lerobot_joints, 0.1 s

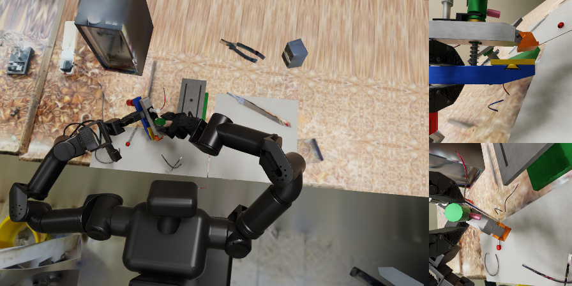R joints 37 -152 -58 -119 53 -20 3, 394 117 198, 25 70 -66, -94 35 1, 39. L joints 22 70 30 -126 -50 -37 -17, 447 215 134, 67 -63 -39, 21 67 -72, 26. Camera -20 -146 1445, 28 3 -96, 13 -99 0
{"right_j1.pos": 36.6, "right_j2.pos": -152.0, "right_j3.pos": -57.7, "right_j4.pos": -119.2, "right_j5.pos": 53.0, "right_j6.pos": -19.9, "right_j7.pos": 2.6, "right_grip.pos": 38, "left_j1.pos": 22.0, "left_j2.pos": 69.6, "left_j3.pos": 29.8, "left_j4.pos": -125.9, "left_j5.pos": -49.7, "left_j6.pos": -36.6, "left_j7.pos": -16.5, "left_grip.pos": 25}

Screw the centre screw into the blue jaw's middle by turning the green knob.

{"right_j1.pos": 36.6, "right_j2.pos": -152.0, "right_j3.pos": -57.5, "right_j4.pos": -118.9, "right_j5.pos": 53.2, "right_j6.pos": -19.9, "right_j7.pos": 2.4, "right_grip.pos": 39, "left_j1.pos": 22.0, "left_j2.pos": 69.6, "left_j3.pos": 29.8, "left_j4.pos": -125.9, "left_j5.pos": -49.7, "left_j6.pos": -36.6, "left_j7.pos": -16.5, "left_grip.pos": 0}
